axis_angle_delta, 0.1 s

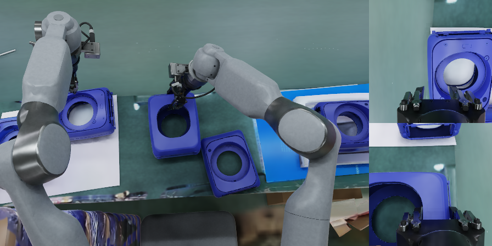R 595 52 48, -4 45 -89, 100 6 -1, 49. L 638 367 138, -2 24 -97, -100 -9 -1, 48. Camera 182 14 1045, 32 -2 -95, -5 -100 0

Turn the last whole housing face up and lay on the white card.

right position: 0.0 0.0 0.0; rotation: -0.53 0.72 -0.45 0.1; gripper: 0.7
left position: 0.0 0.0 0.0; rotation: -0.66 -0.70 0.27 0.1; gripper: 4.8
